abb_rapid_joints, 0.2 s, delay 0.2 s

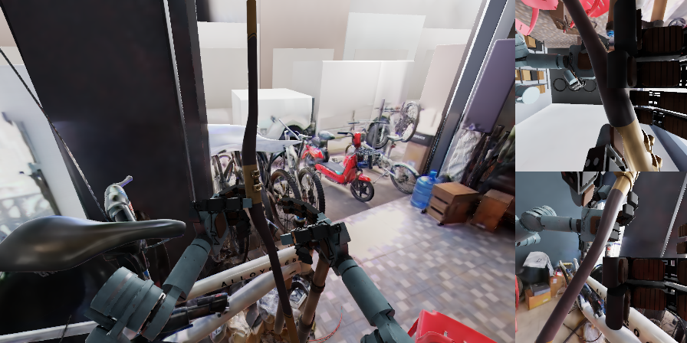R joints 98 -98 48 105 -67 -50 -48, 436 -187 1327, 13 99 -9, -91 16 38, 144, tips -78 -43 124, -126 -205 91, -100 -216 88, -14 -82 61, 5 -92 53. L joints -125 -107 -51 80 27 -28 50, 474 -120 1406, -42 -87 24, 83 -48 -30, 32, tips -72 81 102, -78 128 113, -50 129 109, -12 82 60, 8 92 52. Torso joints 371. Base. Head -15 25. Camera 43 -13 1697, 87 -23 -44, -26 -96 -1
T_ROB_R: MoveAbsJ [98.0,-97.9,48.1,105.2,-67.5,-50.0,-48.3], vmax, fine, tool0;
T_ROB_R: g_MoveTo 144.0;
T_ROB_R: Set_thumb [-78.5,-43.1,123.5];
T_ROB_R: Set_index [-126.0,-204.7,90.6];
T_ROB_R: Set_middle [-99.8,-216.0,87.6];
T_ROB_R: Set_ring [-14.1,-81.5,61.5];
T_ROB_R: Set_little [5.4,-92.0,53.4];
T_ROB_L: MoveAbsJ [-124.7,-107.2,-51.4,80.3,26.9,-27.9,49.7], vmax, fine, tool0;
T_ROB_L: g_MoveTo 31.6;
T_ROB_L: Set_thumb [-72.3,80.7,101.9];
T_ROB_L: Set_index [-77.5,128.4,112.9];
T_ROB_L: Set_middle [-50.4,128.6,108.7];
T_ROB_L: Set_ring [-12.0,81.8,59.9];
T_ROB_L: Set_little [8.2,91.6,52.5];
Set_torso [371.1];
Set_base [0.0,0.0,0.0];
Set_head [-15.0,25.1];

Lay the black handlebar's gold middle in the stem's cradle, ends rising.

T_ROB_R: MoveAbsJ [98.1,-98.5,47.7,104.5,-68.2,-50.1,-47.8], vmax, fine, tool0;
T_ROB_R: g_MoveTo 145.0;
T_ROB_R: Set_thumb [-77.8,-43.7,123.3];
T_ROB_R: Set_index [-125.6,-204.1,91.3];
T_ROB_R: Set_middle [-99.3,-215.3,88.5];
T_ROB_R: Set_ring [-14.1,-81.6,61.5];
T_ROB_R: Set_little [5.4,-91.8,52.8];
T_ROB_L: g_MoveTo 0.0;
T_ROB_L: Set_thumb [-72.7,80.8,102.0];
T_ROB_L: Set_middle [-50.3,128.4,108.6];
Set_head [-15.0,25.2];
